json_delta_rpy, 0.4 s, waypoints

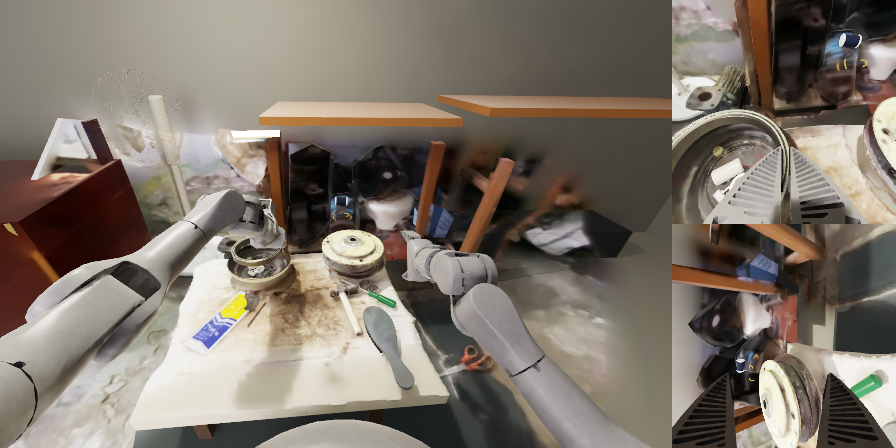R 692 -190 186, 86 5 -51, -50 -4 -86, 119. L 813 211 131, 69 -5 -72, -2 -100 5, 7. Base. Camera 37 26 665, 87 -1 -50, 0 -100 1

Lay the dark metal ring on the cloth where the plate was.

{"right": {"position": {"x": 0.0, "y": -0.1, "z": 0.2}, "grip": 1.00}, "left": {"position": {"x": -115.1, "y": -100.0, "z": 2.2}, "rotation": {"roll": 1.0, "pitch": -1.6, "yaw": -15.1}, "grip": 0.00}, "base": {"forward": -0.1, "left": 0.0, "turn_left": 0.0}}
